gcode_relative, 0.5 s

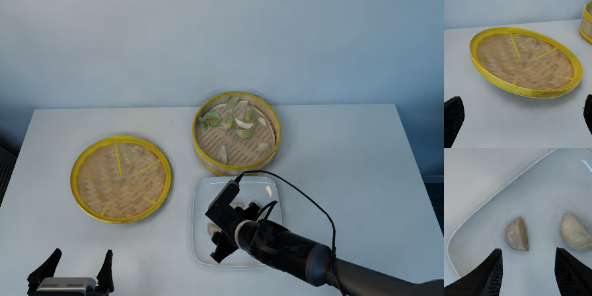R 234 -9 92, 32 32 -89, 75 -66 3, 43. L 174 288 149, 93 -3 -36, -5 -100 -6, 99. Camera 88 -1 773, 46 -1 -89, -4 -100 0

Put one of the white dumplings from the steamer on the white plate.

T1 G91 G1 X120.0 Y-7.5 Z9.6 A0.8 B9.8 C-26.7 S44.2
